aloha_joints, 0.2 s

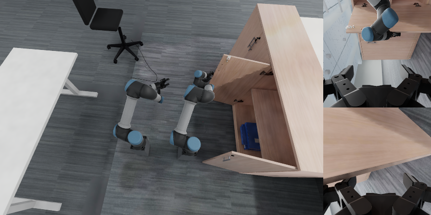R joints -194 -31 73 -172 -122 122, 841 -464 411, 39 -65 -65, -34 55 -76, 85. L joints -197 -37 104 -247 -133 90, 632 15 547, 50 -87 0, 0 0 -100, 85. Camera -269 -6 1855, 41 4 -91, 11 -99 0
[-3.446, -0.650, 1.817, -4.307, -2.313, 1.569, 1.00, -3.394, -0.540, 1.267, -2.995, -2.134, 2.134, 1.00]

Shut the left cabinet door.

[-3.446, -0.650, 1.817, -4.307, -2.313, 1.569, 1.00, -3.395, -0.571, 1.325, -3.026, -2.137, 2.139, 1.00]
